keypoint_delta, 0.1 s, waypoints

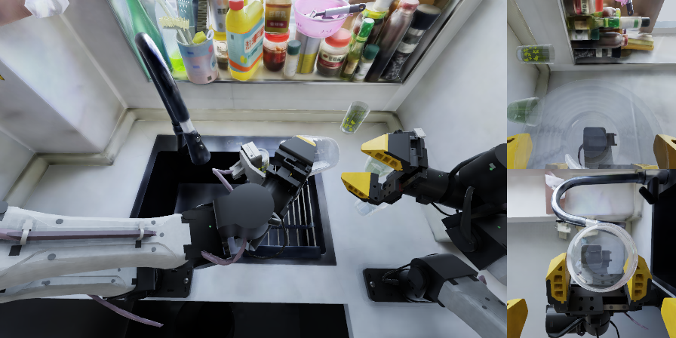R 192 325 203, -94 0 35, 0 100 -1, 90. L 91 332 222, 59 2 81, 2 -100 1, 81. Camera 584, 0 86 51, 100 0 0

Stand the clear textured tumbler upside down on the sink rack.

R500500499499495502500504503 L498496500500512500502487500
